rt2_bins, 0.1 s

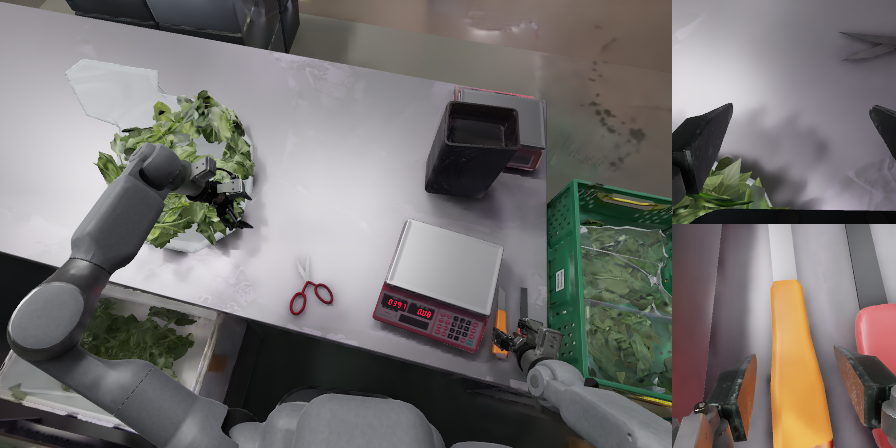R 329 -410 32, 50 -4 -87, -10 -99 -1, 54. L 539 328 181, 14 -48 -86, -96 -27 -1, 88. Camera 103 37 1076, 43 5 -90, 12 -99 0

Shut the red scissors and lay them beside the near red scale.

0 134 128 143 129 127 132 100 128 128 128 128 128 128 1
